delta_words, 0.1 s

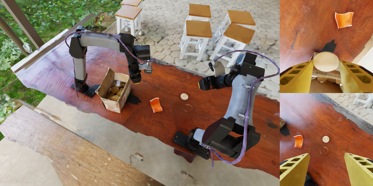R 354 531 428, -19 81 55, 96 4 27, 71. L -17 610 521, 16 98 -11, 11 -13 -98, 50. Camera 781, 0 83 56, 100 0 0

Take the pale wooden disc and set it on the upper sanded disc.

R left 24 away 6 tipaway 5 ccw 9 close 1 L right 41 up 13 near 11 tipnear 8 ccw 8 tipright 5 close 3
